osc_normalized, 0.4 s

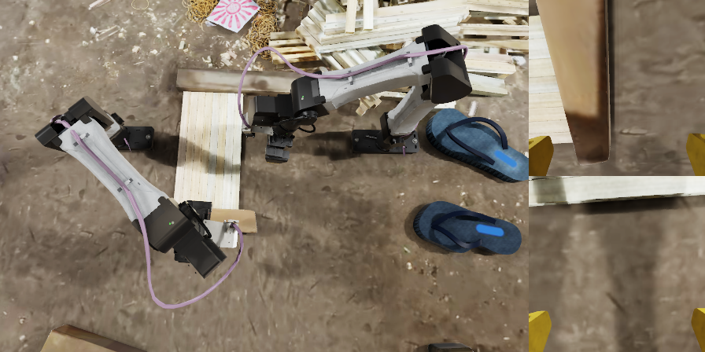R -24 -58 99, 1 25 -97, 100 -4 0, 94. L -282 121 132, 0 -2 -100, -100 6 0, 86. Camera -307 -29 873, 22 -1 -97, 1 -100 1

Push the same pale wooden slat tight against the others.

[0.003, -0.005, -0.001, -0.009, -0.004, -0.008, -1.00, 0.001, -0.006, -0.010, -0.003, 0.004, -0.004, -0.84]
